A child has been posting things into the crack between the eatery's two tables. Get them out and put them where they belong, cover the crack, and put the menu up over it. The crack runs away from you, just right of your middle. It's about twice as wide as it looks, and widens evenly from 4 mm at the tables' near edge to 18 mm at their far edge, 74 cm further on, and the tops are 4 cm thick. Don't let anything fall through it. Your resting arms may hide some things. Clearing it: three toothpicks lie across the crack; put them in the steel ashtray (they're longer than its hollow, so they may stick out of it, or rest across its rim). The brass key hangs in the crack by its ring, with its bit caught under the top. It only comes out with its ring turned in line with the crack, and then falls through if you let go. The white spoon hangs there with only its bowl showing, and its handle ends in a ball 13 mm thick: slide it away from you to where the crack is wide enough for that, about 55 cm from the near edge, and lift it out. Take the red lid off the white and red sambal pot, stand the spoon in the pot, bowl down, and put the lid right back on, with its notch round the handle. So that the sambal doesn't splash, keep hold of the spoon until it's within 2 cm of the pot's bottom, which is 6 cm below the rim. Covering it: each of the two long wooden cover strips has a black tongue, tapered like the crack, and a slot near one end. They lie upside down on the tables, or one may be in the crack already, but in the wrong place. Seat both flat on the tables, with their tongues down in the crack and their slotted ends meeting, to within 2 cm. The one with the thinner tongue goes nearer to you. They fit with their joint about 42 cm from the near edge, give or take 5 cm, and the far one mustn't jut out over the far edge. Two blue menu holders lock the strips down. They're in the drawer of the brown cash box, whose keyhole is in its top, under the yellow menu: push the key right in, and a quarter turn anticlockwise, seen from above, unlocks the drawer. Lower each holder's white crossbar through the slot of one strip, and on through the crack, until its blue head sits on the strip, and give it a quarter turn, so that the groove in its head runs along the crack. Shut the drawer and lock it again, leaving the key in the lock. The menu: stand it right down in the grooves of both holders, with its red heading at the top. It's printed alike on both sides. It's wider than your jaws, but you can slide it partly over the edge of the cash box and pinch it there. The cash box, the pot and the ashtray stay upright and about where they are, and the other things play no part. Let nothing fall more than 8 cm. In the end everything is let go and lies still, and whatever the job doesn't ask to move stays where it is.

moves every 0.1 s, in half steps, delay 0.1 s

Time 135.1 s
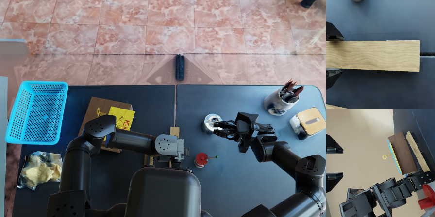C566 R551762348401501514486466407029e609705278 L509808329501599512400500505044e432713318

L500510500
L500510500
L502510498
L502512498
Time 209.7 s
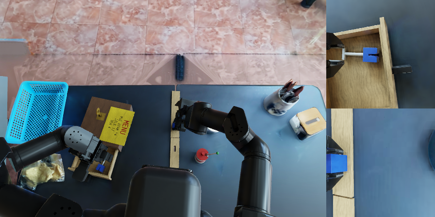C566 R511809366467594501496499400038e562697313 L424792323501600502408500538019e369692285

R500500502500500500506
R501488504
R501478504
R501468504
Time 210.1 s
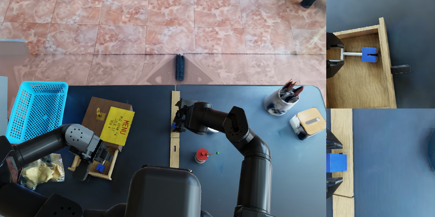C566 R511808366467594500496499400043e562696313 L424792323500600502408500538019e370692286

R501468506
R499470506e518488499
R499476506e518494497
R496480503
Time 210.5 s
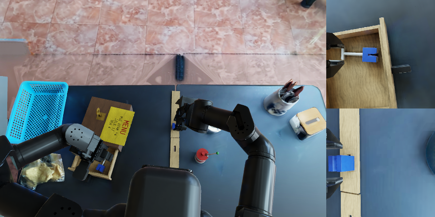C566 R511803367468595501496500400043e565693314 L424792323500600502408500538019e370692286

R498486500
R501486504
R501484504
R501484504
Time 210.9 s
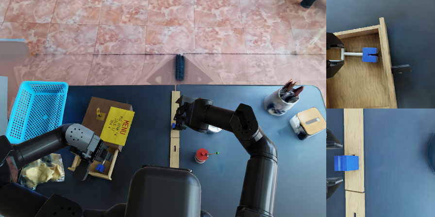C566 R511801366467594500496499400043e566692314 L424792323500600502408500538019e370692286

R501486504
R501490506
R499494504
R501496504e506506497
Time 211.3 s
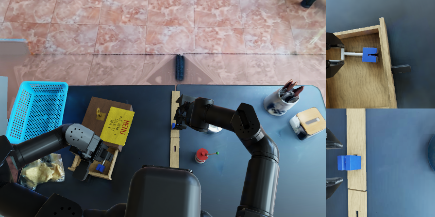C566 R511800366467594500496499400043e567691314 L424792323500600502408500538019e370692286

R501496504e506506497
hold
hold
hold
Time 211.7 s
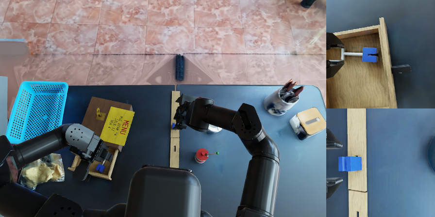C566 R511799366467594501496499400043e567691313 L424792323500600502408500538019e370692287

hold
L500510500
L500518500500502500500
L500536498
L499546496500504498500
L499532494
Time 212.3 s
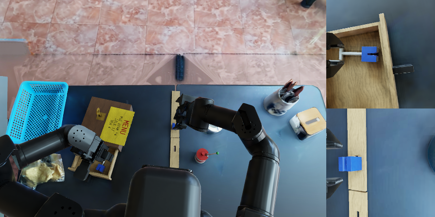C566 R511799366467594501496499400043e567691313 L424798324501600502409500541019e371694288

L499526496
L502528500
L500530498
L500524498
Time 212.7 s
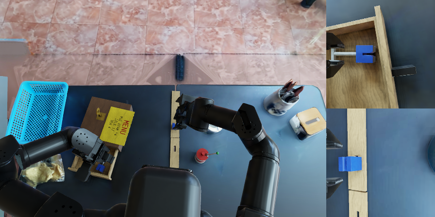C566 R511799366467594501496499400043e567691313 L424803323501600502409500541019e372696289

L500520498
L500518498
L500516498
L502516498
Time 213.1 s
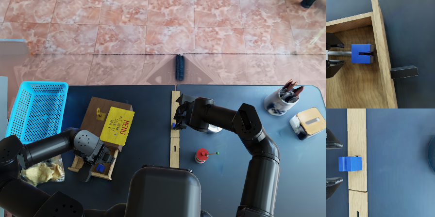C566 R511799366467594501496499400043e567691313 L424806324501600502409500541019e373697290

L502516498
L502510498
L500506500
L500502500
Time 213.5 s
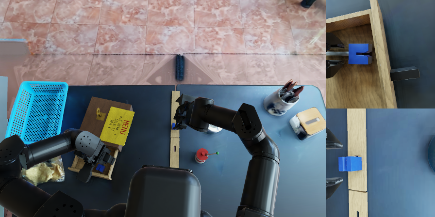C566 R511799366467594501496499400043e567691313 L424808323501600502409500541019e374698290

hold
hold
hold
L502502498500500500481
L502502498500500500481
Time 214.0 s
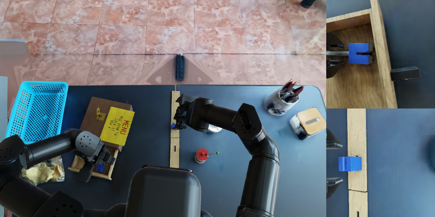C566 R511799366467594501496499400043e567691313 L424808323501600502409500541012e374698290

L500500498500500500489
L500500500500500500495
L500500500500500500495
L500500500500500500495
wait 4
R502490489500508502500 L500476500
R502480479500516502500 L500454500
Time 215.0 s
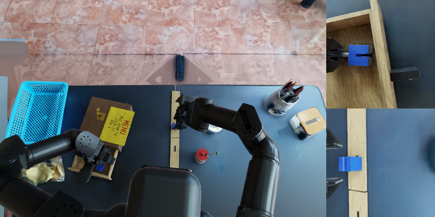C566 R511799366467594502494500400043e570690313 L424807323501600501409500541006e373697289

R505462462499528506500 L509424504500498498495
R504450453500534510500 L515406505497494494495
R507446448498536511500 L533418504494486487495
R505444446498536511500 L547440504489480484495
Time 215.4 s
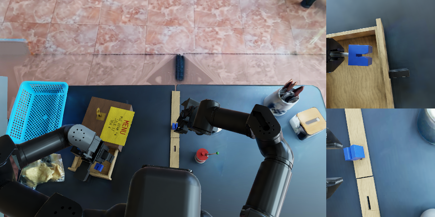C566 R513791358464593509470498404043e580687309 L427792322505600497407506535006e371693288

R505444446500538510500 L559456499484476480495
R506446446500538510500 L560460503484474479495
R506446446498536511500 L559468501484472479495
R506448444498536511500 L559474501482472479495
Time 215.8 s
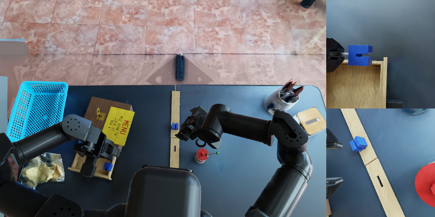C566 R515780348462590520445496416043e593684302 L439784321522597487404523516006e371692288

R508452444500538510500 L563488499482474479495
R506456442498538513500 L567498498482474479495
R507470438498536513500 L568508496482472479495
R509482435498538511500 L568512494480472479495
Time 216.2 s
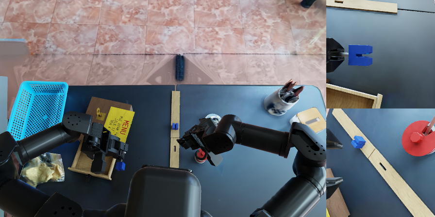C566 R517771338463588531425491435043e604685291 L453782320540590481408539493006e373694290

R511500425496538511500 L566514492480472477495
R510510421496538511500 L568516494480474477495e515516518
R513520416496538511500 L566518492480474479495e517518517
R511524415496538511500 L566516492480474481495
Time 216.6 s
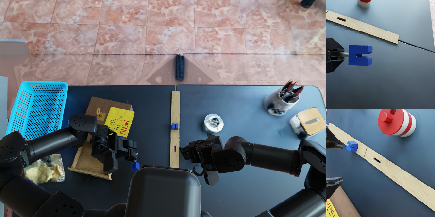C566 R520771325467585541410486458043e612690280 L468785319558579478419551470006e376699293

R513524412494538509500 L566516492480472479495
R510524411494536511500 L568516492480472479495
R510522419494534509500 L566516492480474479495
R511522425493530507500 L568516494480474479495
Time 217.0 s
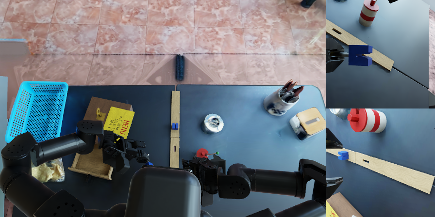C566 R523774311474583549404479483043e616696270 L481787318573565480436556448006e380705295

R504514453495516505500 L568516496480472479495
R499512474494506503500 L568514494482472479495
R499504494 L566514494482474477495
R501502496 L568514494480474477495
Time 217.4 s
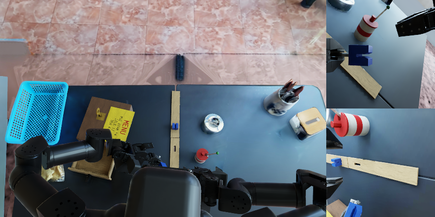C566 R523775306475583549403477490043e616699266 L496790317586550488457556430006e385713295

L566514496480472479495
L564514494482474481495
L540510497488484488495e525524504
L532510498490486490495e523520504
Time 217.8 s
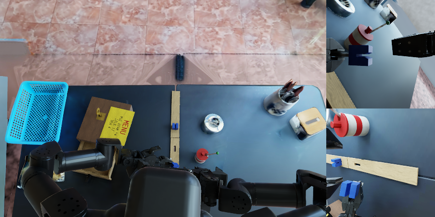C566 R523775306475583549403477491043e616699266 L508792315593538497477551417006e391721295

L533508502490484488495
L537508493490486488495
L528508495492490491495
L523504502495492493495
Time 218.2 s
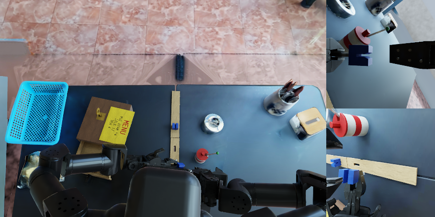C566 R523775305475584549403477491043e616699266 L514794315595531504489547413006e395725294

L519502503495492495495
L516500501495492495495
L514502501495494495495
L513502502497496496495
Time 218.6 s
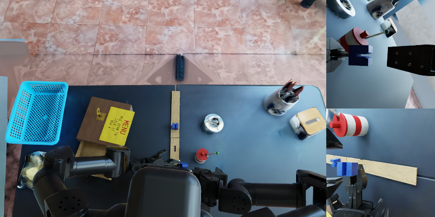C566 R523775305475584549403477491043e616699266 L517794315596527508495544410006e398728294

L511500504497496496495
L511500502497494496495
L513500502497494494495
L508500501
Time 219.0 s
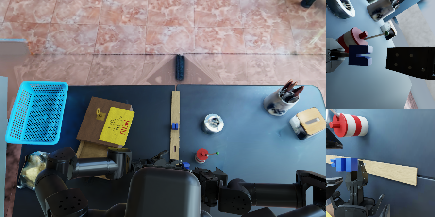C566 R523775305475584549403477491043e616699266 L519795315596525510498543410006e399730293

L503500504
L501498504
L501498504
L503498504
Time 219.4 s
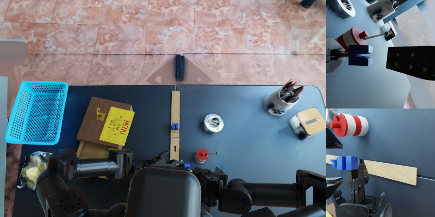C566 R523775305475584549403477491043e616699266 L520794315596525510499542409006e400730293

L502496502
L502496502
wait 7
R497510505
R496520509500500498500
R494530513
R493530516
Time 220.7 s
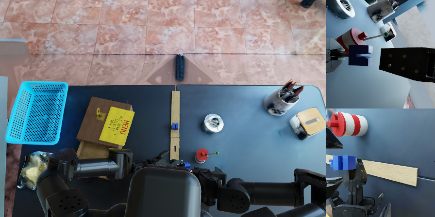C566 R523778307476584549403477491043e615700268 L520794315596525511499542409006e400730293

R494528513500500498500
R494522511
R496518509
R496514509
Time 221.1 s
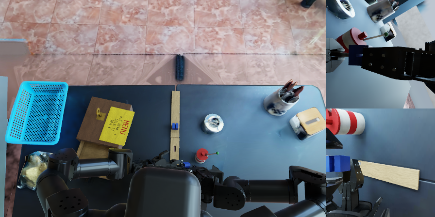C566 R522783309477584549403478491043e613703270 L520794315596525511499542409006e400730293

R497512507
R497512507
R497510507
R495510507
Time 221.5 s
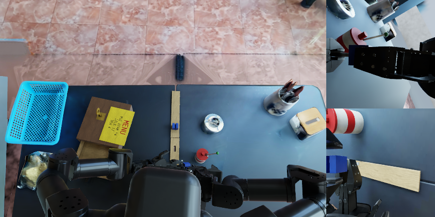C566 R521785310477584549403478491043e612704271 L520794315596525511499542409006e400730293

R495508507
R497506505
R499502504
hold
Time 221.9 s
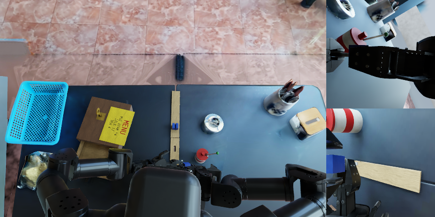C566 R521786310477584549403478491043e612705272 L520794315596525511499542409006e400730293

hold
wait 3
R500500500500500500460
R500500500500500500460
R500500500500500500468
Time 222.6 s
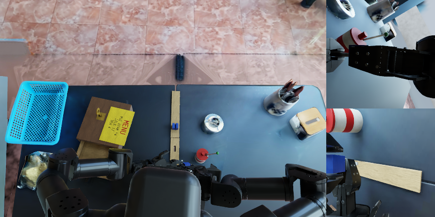C566 R521786311476584549403478491025e611705272 L520794315596525511499542409006e400730293

R500500500500500498475
R500500500500500498475
R500500500500500500475
hold
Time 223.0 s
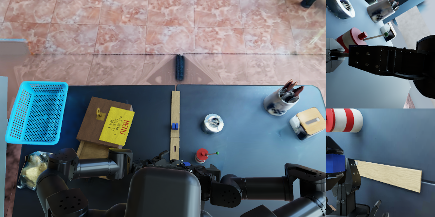C566 R521786311477584549403478491025e611705273 L520794315596525511499542409006e400730293

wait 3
L500500500500500500515
L500500500500500500515
L500500500500500500512
hold
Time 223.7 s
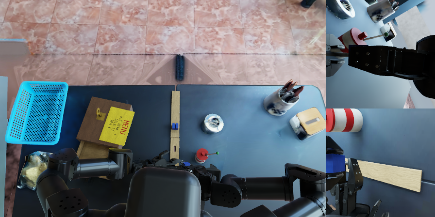C566 R521786311476584549403478491025e611705272 L520794315596525511499542409019e400730293

hold
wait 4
L487498498
L475494498
R497502509500502498490 L450490495498498502500
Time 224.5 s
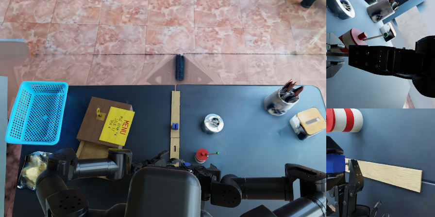C566 R521786311477584549403478491025e611705273 L518794315596524511500542409019e397729292

R493502518497502494490 L435484491
R488500523495502495490 L431484488498496502500
R479498542495504493490 L434486485492488501500
R476500557492506487490 L434488482488480502500
